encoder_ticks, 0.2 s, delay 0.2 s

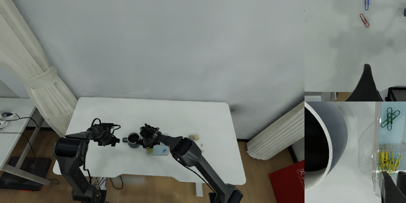R joints 49 149 -107 -1 53 50, 305 60 64, 0 0 -100, 2 -100 0, 15. L joints -3 103 -45 4 30 -8, 285 290 143, 6 0 -100, -1 -100 0, 50. Camera -84 10 1135, 57 3 -82, 4 -100 -1
2609,3742,833,2032,2651,2619,15,2012,3222,1542,2097,2393,1959,50

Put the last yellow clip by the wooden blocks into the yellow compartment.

2528,3596,1107,2028,2535,2680,15,2012,3222,1542,2097,2393,1959,50
